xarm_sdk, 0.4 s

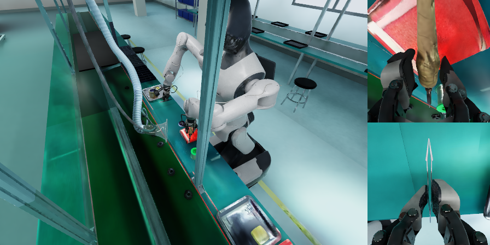R 226 -559 47, 21 -1 -98, -10 -99 -1, 6. L 232 -70 70, 0 0 -100, -81 59 0, 31. Camera 693 667 985, -35 -64 -69, -88 48 0
right.set_servo_cartesian([226.4, -558.9, 47.1, -179.6, -11.9, -5.9])
right.set_gripper_position(40)
left.set_servo_cartesian([232.2, -70.0, 69.7, -179.8, 0.1, -125.8])
left.set_gripper_position(218)

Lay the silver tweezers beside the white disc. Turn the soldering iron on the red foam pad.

right.set_servo_cartesian([225.3, -533.6, 44.9, -179.8, -12.0, 6.7])
right.set_gripper_position(9)
left.set_servo_cartesian([231.8, -75.2, 70.2, -180.0, 0.0, -138.6])
left.set_gripper_position(0)
